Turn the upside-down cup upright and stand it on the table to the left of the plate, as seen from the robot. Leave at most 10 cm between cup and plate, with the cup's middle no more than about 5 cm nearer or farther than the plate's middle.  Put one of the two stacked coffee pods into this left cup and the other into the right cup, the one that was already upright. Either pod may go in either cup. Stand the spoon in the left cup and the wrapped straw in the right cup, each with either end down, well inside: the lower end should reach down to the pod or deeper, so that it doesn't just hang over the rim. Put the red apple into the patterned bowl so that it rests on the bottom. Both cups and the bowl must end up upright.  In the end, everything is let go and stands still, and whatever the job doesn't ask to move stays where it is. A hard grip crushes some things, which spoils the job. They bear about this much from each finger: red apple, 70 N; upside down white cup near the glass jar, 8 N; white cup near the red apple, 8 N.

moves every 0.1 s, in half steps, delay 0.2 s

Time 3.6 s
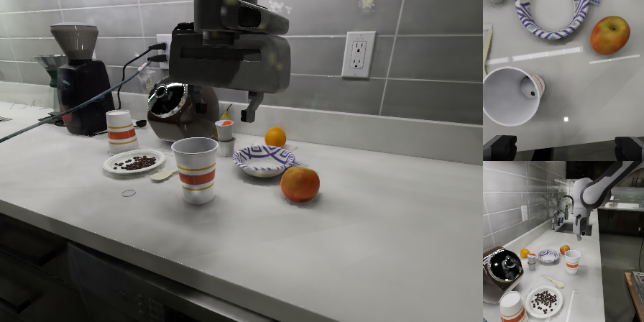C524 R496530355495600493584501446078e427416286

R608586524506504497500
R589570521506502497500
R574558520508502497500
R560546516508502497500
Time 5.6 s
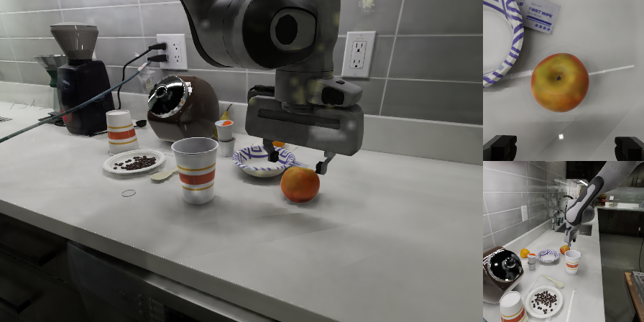C524 R525553360500600499582500443078e448429308

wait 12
R504500510500510500500
R509504519500520500500
R521510541500538500500
R533520561500552500500
R536540569498554500500
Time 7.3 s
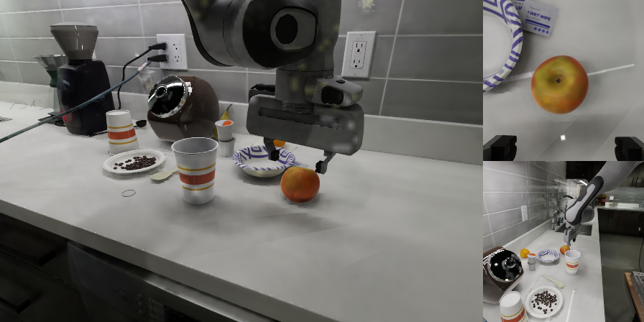C524 R525552361500600501579501439078e449430308

R538562567494548501500
R531578548492532501500
R525584528492520501500
R517578513494512501500
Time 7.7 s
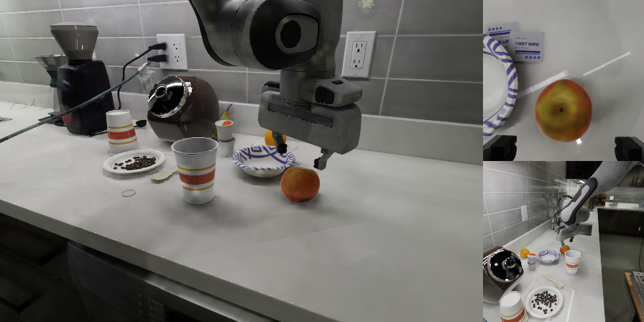C524 R528554369500600503562502422078e451433312

R511566506496508499500
R509544507497506496500
R509528507
R508518509
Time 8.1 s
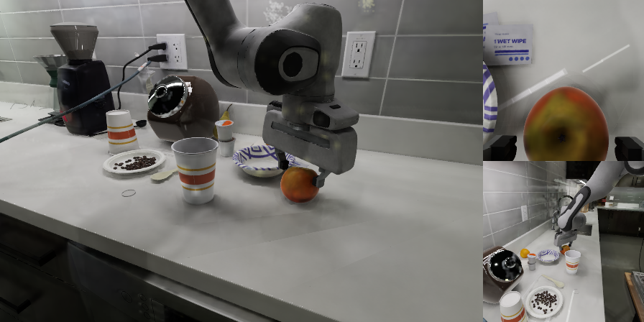C524 R529563370499600501558501419078e454439318

R508514509
R508514509
R508514509
R506514509
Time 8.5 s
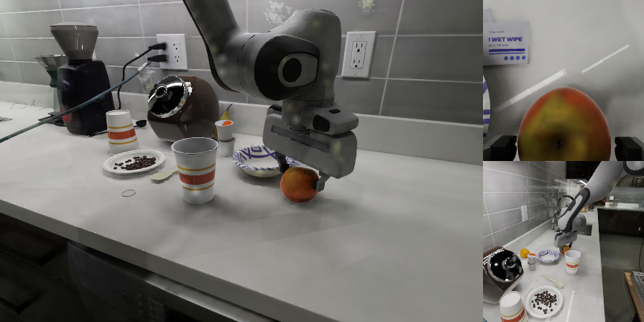C524 R530565370499600501558501419078e455440318

R505512507
R505510505
R504504501
hold
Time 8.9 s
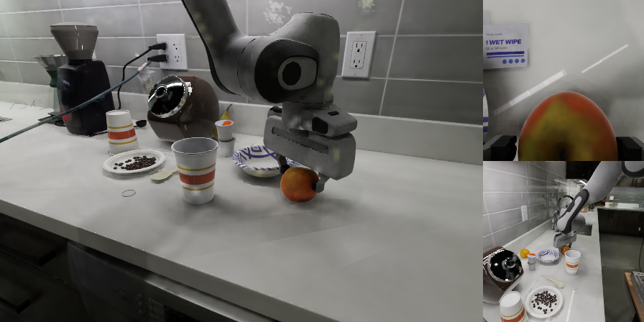C524 R530566371500600501557501418078e455441319

R502496498
R500496498
R498496498
R496496499
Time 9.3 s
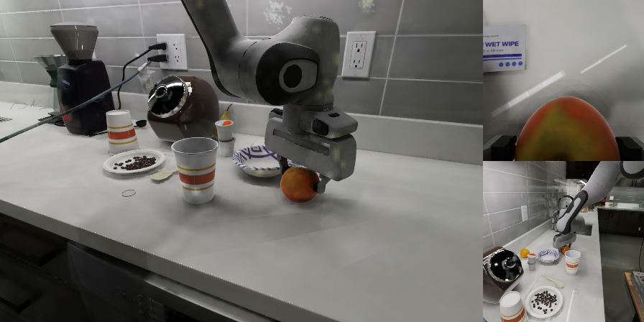C524 R531567372500600500557500418078e455442320

R496496499
R496496499
R498496498
R497496496
R497498496
R497496496
R497498496
R497498496
R497498496
R497498496
R497498496500500502495
R497498496500500502495
R497498496500500502493
R497498496500500502493
R498496498500500502493
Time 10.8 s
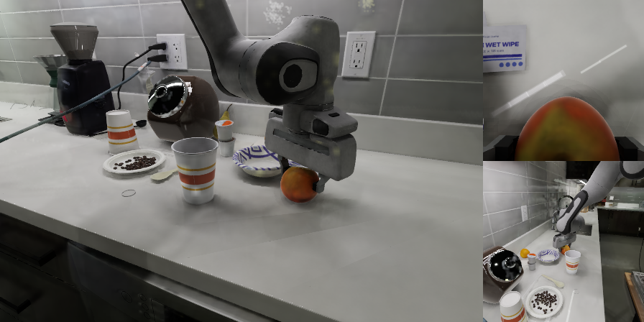C524 R531567372500600500557500418073e455442320

R498496498500500502495
R498498498500500500495
R500474498500498500507
R500450500
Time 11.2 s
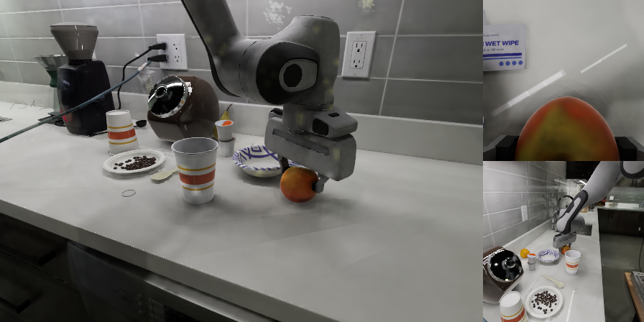C524 R530567371500600500557500418072e455441320

R490424526500474500500
R483406552500448498500
R463412592499418496500
R449428627499400494500
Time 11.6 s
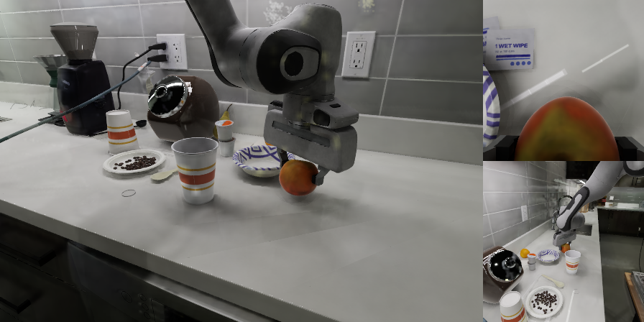C524 R529561372498600500561501420072e454439318

R439462640499396494500
R439490638497396494500
R454516609495416495500
R472534586495432495500
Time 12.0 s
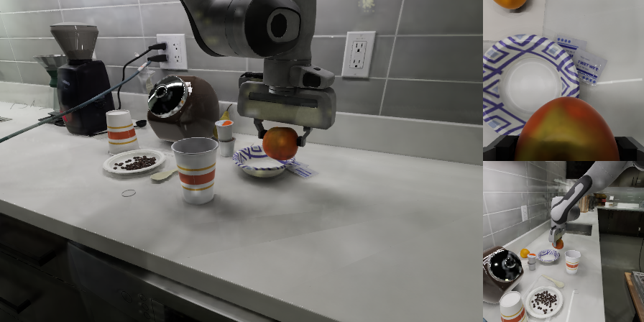C524 R520549389498600502590502457072e450435317

R499538555495458495500
R516534534495476495500
R524526522495486495500
R523518518497490494500
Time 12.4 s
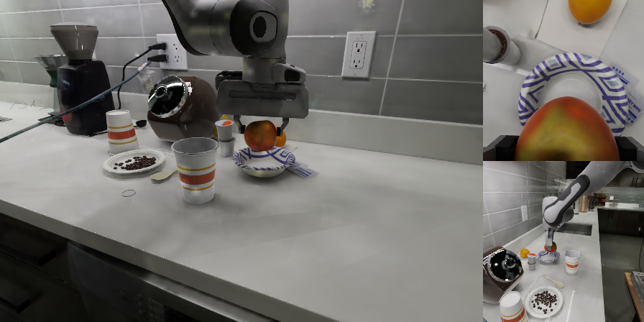C524 R512550399498600501599503486072e449437320

R523514516497492494500
R523512516497494494500
R519512515497496496500
R514510512
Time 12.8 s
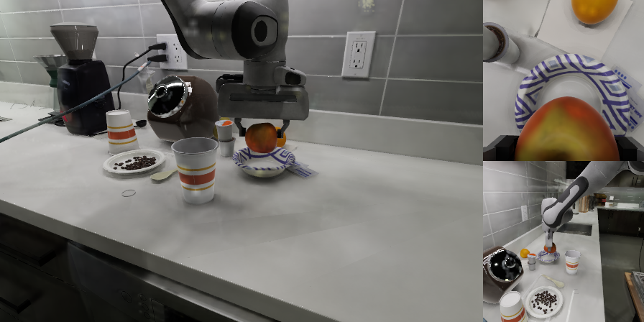C524 R512552400498600501599502489072e450439321

R509508507
R505502503
hold
R497494496
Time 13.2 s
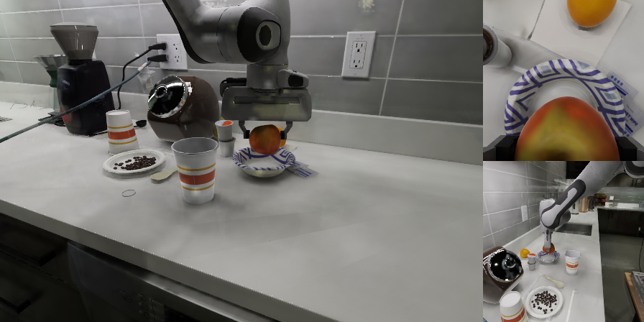C524 R514553402500600500600500491072e451441323

R497494496
R497496496
R497496496
R495496497
R495496497
R495496497
R495496497
R495496497
R495496497
R495496497
R495496497
R495498497
R495498497
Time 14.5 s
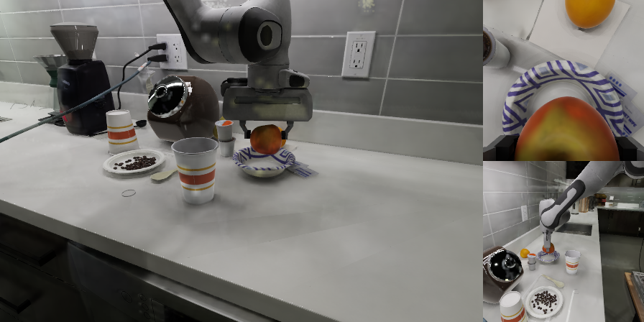C524 R515553402500600500600500491072e451441323

hold
hold
hold
hold
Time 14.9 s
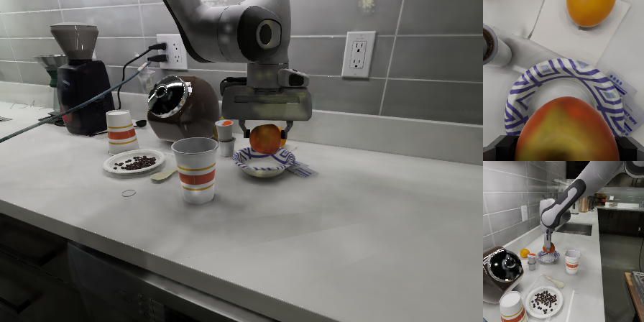C524 R515553402500600499600500491072e451441323

hold
R500522502
R500542502
R500560502
R505574505
R508574511
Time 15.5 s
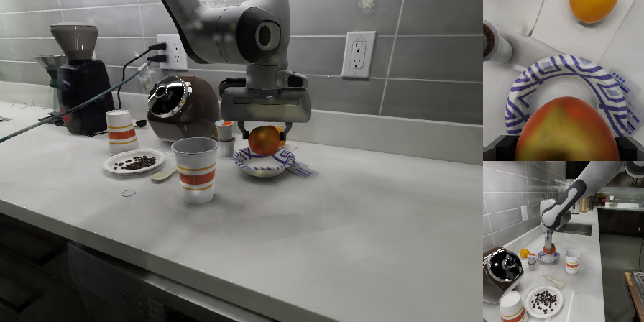C524 R514554401499600499600501491072e451441323

R510570512
R511552514
R513534516
R513522516
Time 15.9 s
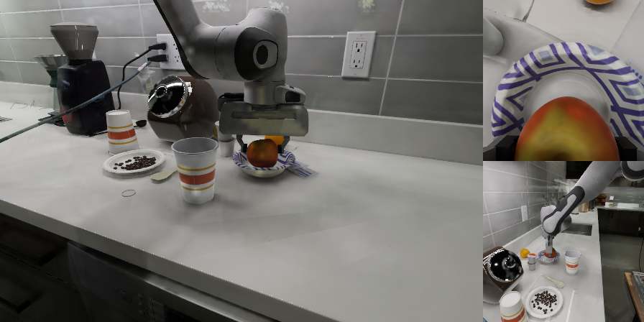C524 R513561400499600498600501491072e452443324

R515516518
R515516518
R515516516
R513516516
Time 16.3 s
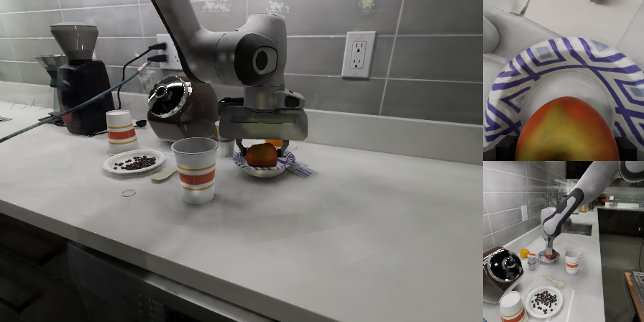C524 R513564400499600498600501491072e453445325

R510514512
R508512509
R503506504
hold
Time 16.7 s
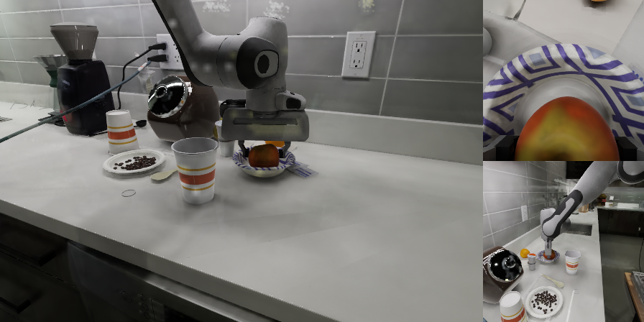C524 R514565401500600499600500491072e453446326

R498496498
R498496498
R498496498
R498496498
R498496498
R498496498
R498496498
R498496498
R498496498
R498496498
R498496498
R498496498
R498496498
R498496498
R498496498500500500514
R497498496500500500506
R497498496500500500505
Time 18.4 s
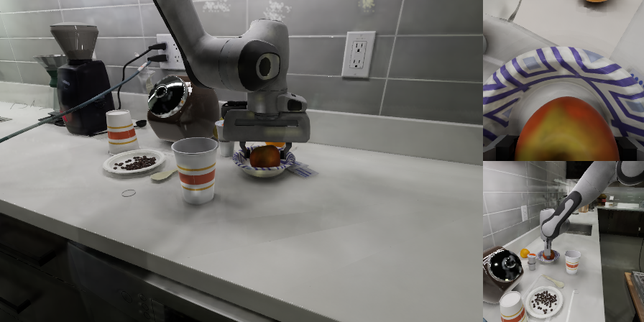C524 R515566402500600500600500491072e454447327

R495500497
R495504495
R495506495
R495482495
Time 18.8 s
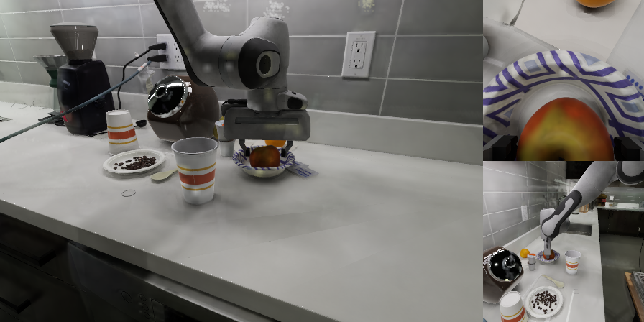C524 R515565402500600500600500491076e454447326

R497458496
R486416511
R472384523498496498500
R439382547496494501500
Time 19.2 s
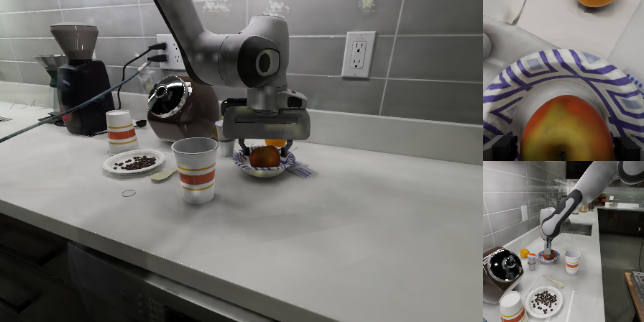C524 R515564402500600500600500491076e454446326

R411394570496490501500
R404428579496490501500
R412458580496490499500
R437482570495492497500
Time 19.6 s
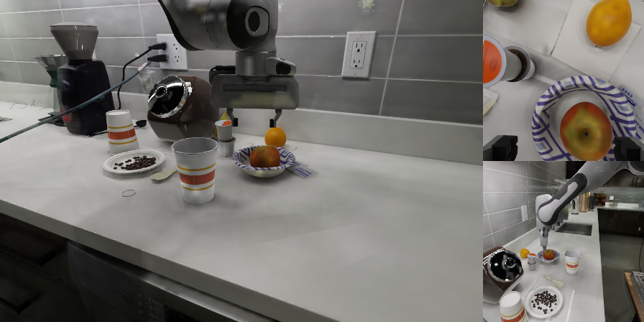C524 R506546409498600501600502493076e447438322

R458494560495494495500
R476500549497494494500
R485502545497494492500
R493506540497496492500
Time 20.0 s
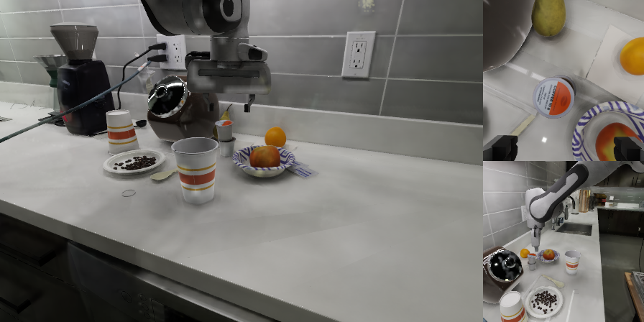C524 R492540418497600501600503497076e442437324

R496508537497496492500
R503512530495496493500
R510514525495496493500
R516516520495498493500
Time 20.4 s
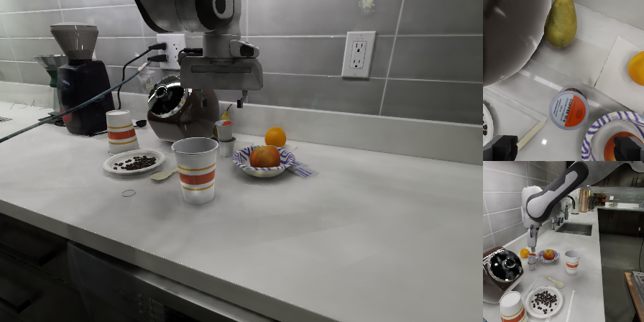C524 R488539422497600502600503498076e441437324

R517516517495498493500
R517516517495498493500
R517514517495498493500
R515512518495498495500
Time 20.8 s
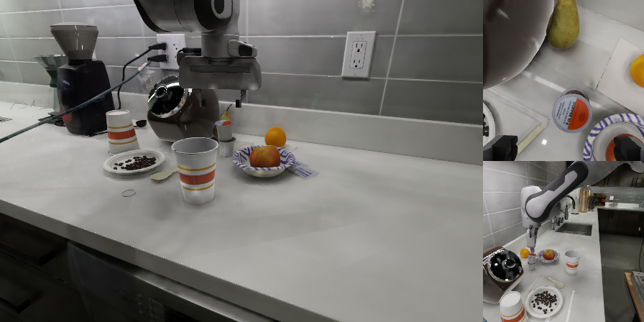C524 R488539423497600502600503499076e441437325

R511508514
R508502511
R505498503
R502494500
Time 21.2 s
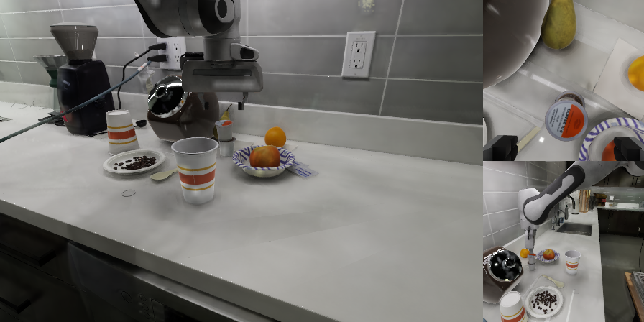C524 R489541425499600500600501500076e442440327

R501494496
R499496494
R497496494
R497496494
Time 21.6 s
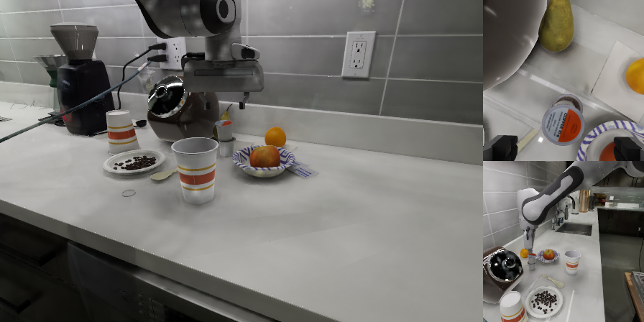C524 R490541426500600500600500500076e442441328

R497496494
R497496494
R497496494
R497496494
R497496494
R497496494
R497498494
R497498494
R497500496
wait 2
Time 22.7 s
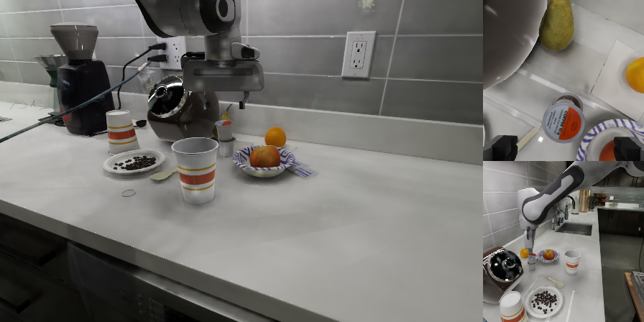C524 R490541425500600499600500500076e442440327

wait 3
R499518506
R500536510
R500552510
R502568512
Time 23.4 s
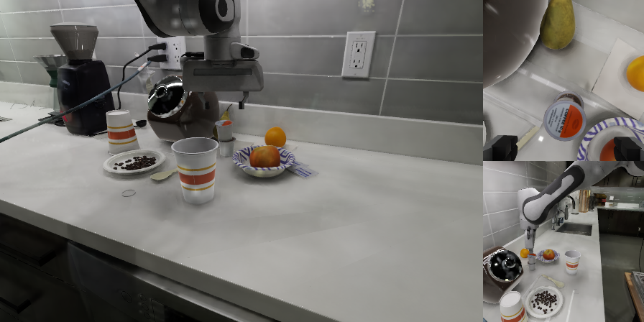C524 R489541424499600499600501500076e442440327

R502568512502500498495
R504564511502500498495
R504546513
R506530513
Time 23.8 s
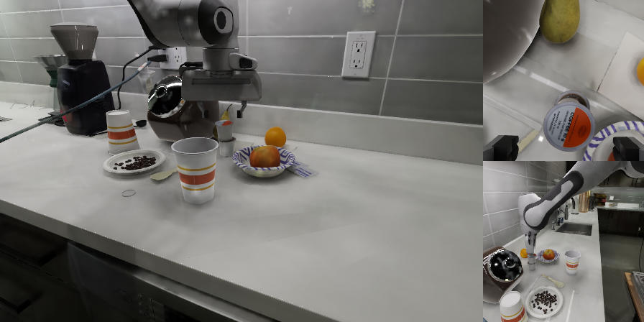C524 R488547424499600499600501500071e442441329

R508518513
R508514513
R508514513
R508514513
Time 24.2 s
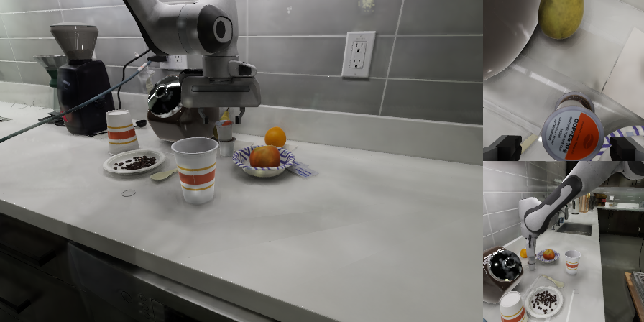C524 R488550424499600499600501500070e443443330

R508514513
R506512511
R506508509
R506504509
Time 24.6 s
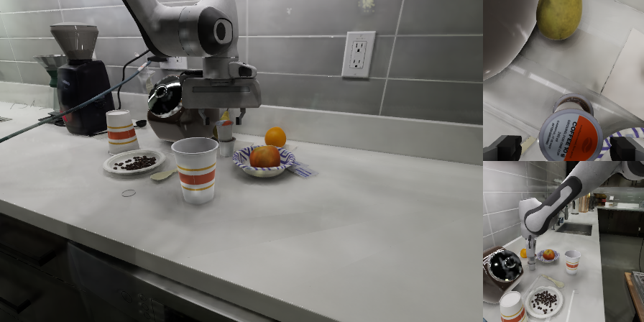C524 R488551424500600499600500500070e443443330

R503500506
R503498504
hold
hold
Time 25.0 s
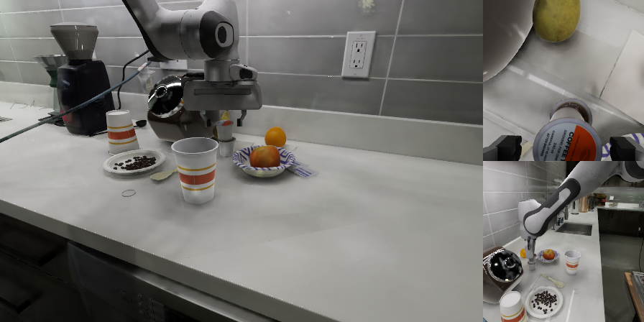C524 R489552425500600500600500500070e443445331

R499498496
R497498496
R497498496
R497498496
R497498496
R497498496
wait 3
R500498498500500502495
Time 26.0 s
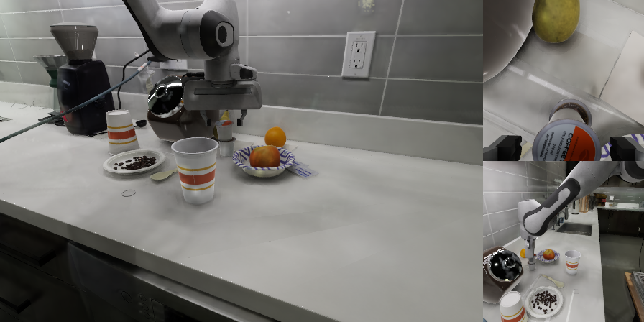C524 R489552426500600499600500500070e443445331

R500498498500500502495
R500498498500500502495
R500498500502500500495
R500498500502500500495
R500498500502500500495
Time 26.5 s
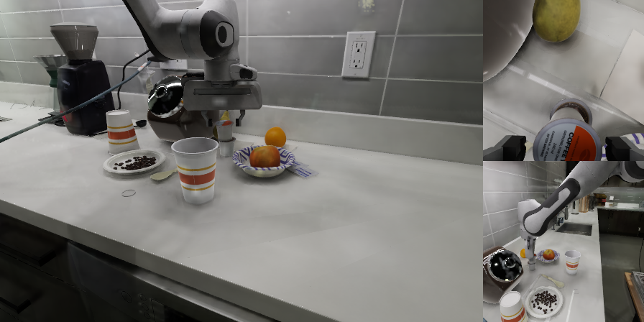C524 R489552425500600499600500500061e443445331

R500498500502500500495
R500498500502500500495
R500498500502500500495
R500498500502500500495
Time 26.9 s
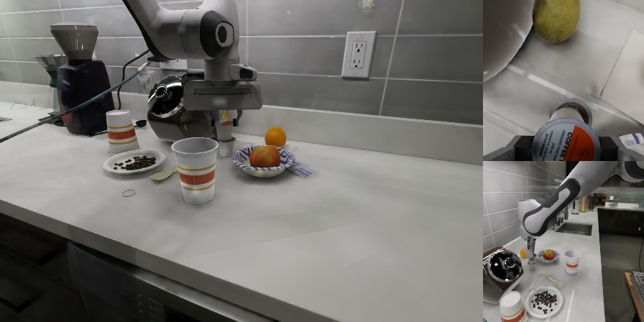C524 R489552425500600499600500500049e443445331

R500498500502500500495
R499478496502500500508
R499460494
R492438463502496500500
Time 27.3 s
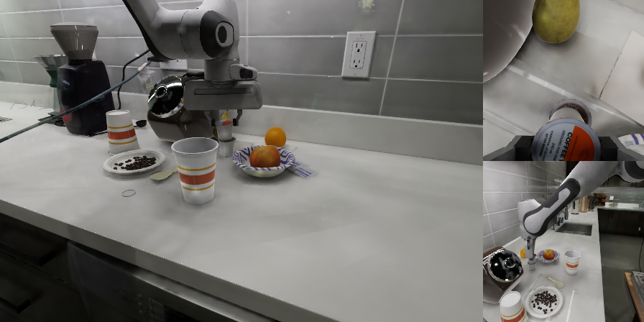C524 R489552426500600500600500500048e443444331

R483424428504492499500
R474422387500488502500
R469422357498484502500
R465428342498484502500
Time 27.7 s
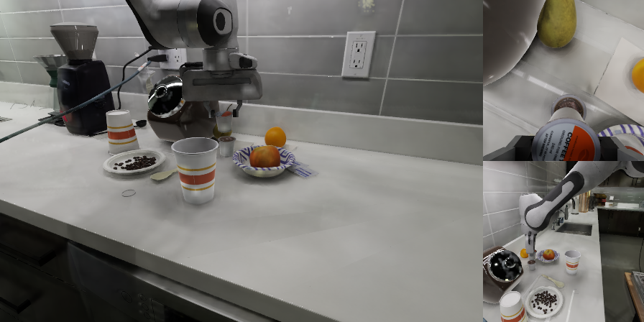C524 R489546425501600502600499500048e442441328

R462434338500484502500
R460442336500484500500
R460450336502484500500
R460468340502484500500
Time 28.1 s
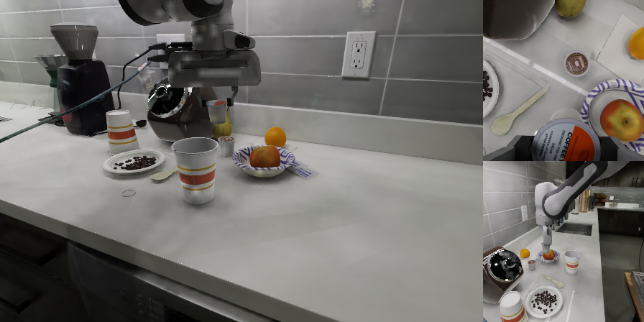C524 R486534403501600500600499507048e435426311

R463482344502484500500
R469500369500488502500
R475512393500490502500
R485512436500492502500
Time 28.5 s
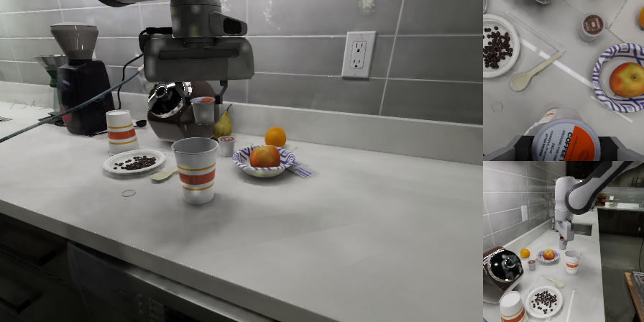C524 R481529381501600500599499513048e427418295

R494508466502494502500
R500502488
R504498497
R504498497
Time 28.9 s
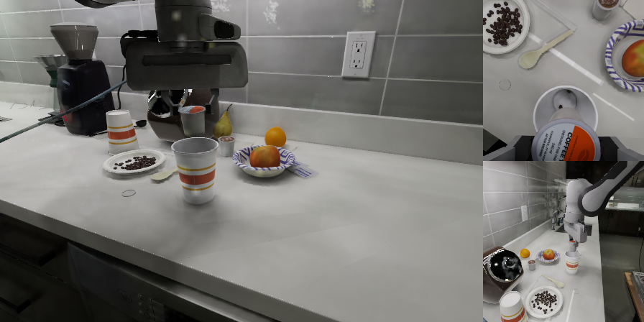C524 R478531371500600499599500515048e424416287

R504498497
R504498497
hold
hold
